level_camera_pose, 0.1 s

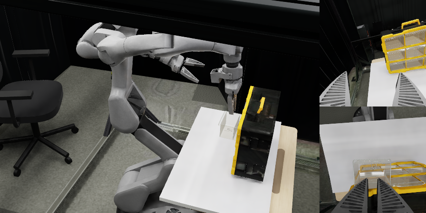R 338 994 1423, 11 99 0, 41 -5 91, 22. L 226 1031 1840, 91 37 -21, -31 26 -91, 119. Base. Camera 1340, 0 56 83, 100 0 0
R584748606511599500541495591022 L557758710591537479469526409119 B500500500

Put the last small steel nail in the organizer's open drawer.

R585748606512599500540495591023
